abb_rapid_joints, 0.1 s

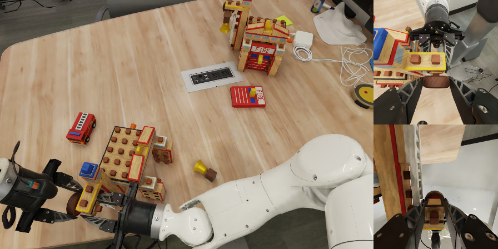R joints -18 -60 -36 -107 -126 35 28, 336 148 177, 41 91 0, -91 41 0, 31. L joints -17 -26 29 -100 -35 1 -71, 351 181 178, -19 -46 -87, -91 41 -1, 51. Camera 171 -46 744, 50 -12 -86, -24 -97 0
T_ROB_R: MoveAbsJ [-17.7,-60.0,-35.8,-107.1,-126.0,34.6,27.8], vmax, fine, tool0;
T_ROB_R: g_MoveTo 31.3;
T_ROB_L: MoveAbsJ [-16.7,-25.6,28.7,-100.4,-35.0,1.1,-71.0], vmax, fine, tool0;
T_ROB_L: g_MoveTo 51.1;

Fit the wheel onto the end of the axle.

T_ROB_R: g_MoveTo 0.0;
T_ROB_L: MoveAbsJ [-16.8,-25.5,28.6,-101.1,-35.1,1.6,-70.7], vmax, fine, tool0;
T_ROB_L: g_MoveTo 10.6;
